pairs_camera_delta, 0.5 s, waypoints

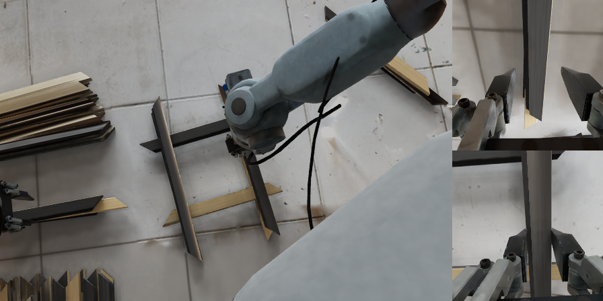R 46 4 1150, 0 23 97, 96 -28 6, 23. L -386 120 1114, 25 18 95, -19 -95 23, 45. Camera 1188, 0 -24 -97

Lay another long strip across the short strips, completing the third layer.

R: position x=-1 y=+7 z=+26 rotation rx=-0.2 ry=-0.4 rz=-0.3 grip=-23 | L: position x=+1 y=+11 z=+33 rotation rx=+0.0 ry=+0.2 rz=-0.5 grip=-3
